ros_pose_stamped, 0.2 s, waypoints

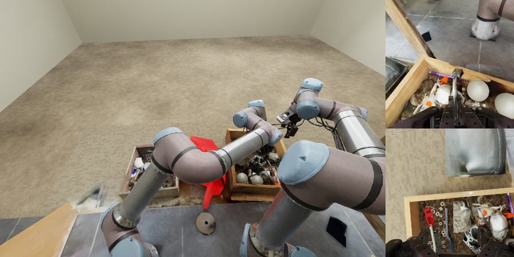R 595 -427 234, 1 1 -100, -99 13 0, 82. L 462 -309 163, -52 -27 -81, -37 93 -7, 6. Camera -47 60 922, 69 4 -72, 4 -100 -2
right_pose: {position: {x: 0.5952, y: -0.4272, z: 0.2337}, orientation: {x: -0.658, y: 0.753, z: 0.001, w: 0.004}}
right_gripper: {position: 0.0815}
left_pose: {position: {x: 0.4616, y: -0.3093, z: 0.1629}, orientation: {x: 0.168, y: -0.936, z: 0.092, w: 0.296}}
left_gripper: {position: 0.0063}

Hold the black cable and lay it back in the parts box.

right_pose: {position: {x: 0.5952, y: -0.4272, z: 0.2336}, orientation: {x: -0.658, y: 0.753, z: 0.001, w: 0.004}}
right_gripper: {position: 0.0820}
left_pose: {position: {x: 0.4626, y: -0.3089, z: 0.1678}, orientation: {x: 0.168, y: -0.936, z: 0.094, w: 0.294}}
left_gripper: {position: 0.0002}
